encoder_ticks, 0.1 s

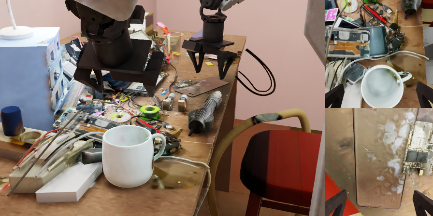R joints -52 -76 92 112 -28 -50 30, 385 -355 39, 1 5 -100, 91 -42 -1, 81. L joints 81 70 -111 -121 42 28 30, 415 162 171, 5 -53 -85, -100 -8 -1, 89. Camera 124 810 439, 30 -87 -40, -94 -33 0
1453,1184,3095,3319,1726,1478,2391,81,2967,2846,785,670,2523,2365,2394,89

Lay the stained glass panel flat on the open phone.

1465,1196,3092,3312,1701,1451,2361,81,2967,2846,785,670,2523,2365,2394,89
